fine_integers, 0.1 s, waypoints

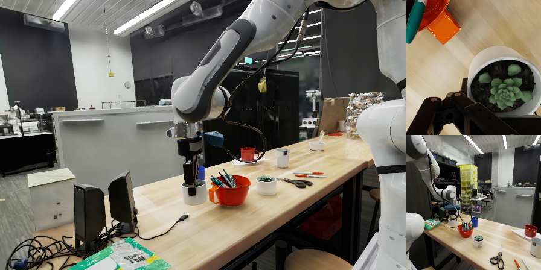R 472 176 98, -5 -1 -100, -71 71 3, 78. Camera -23 545 351, 76 -64 -13, -65 -76 -5
47197,17552,9829,11845,-28565,-195,7818

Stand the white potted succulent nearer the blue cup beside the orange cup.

44561,18047,7423,11971,-29006,-59,3852
